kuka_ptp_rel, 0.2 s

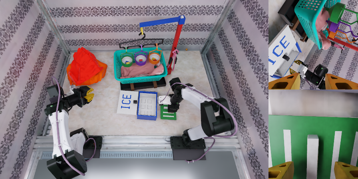R joints 15 85 44 -45 -10 -73, 224 -218 38, 3 17 -98, 100 -5 2, 43. L joints 23 46 41 -46 61 -60, 227 242 233, 62 -68 -39, 48 -6 88, 26. Camera -164 -4 945, 50 2 -87, 0 -100 -2

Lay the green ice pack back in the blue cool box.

R: PTP_REL {A1 -0.02, A2 -0.29, A3 -0.18, A4 0.10, A5 -0.01, A6 -0.05}
R: GRIP(42.1)
L: GRIP(25.6)
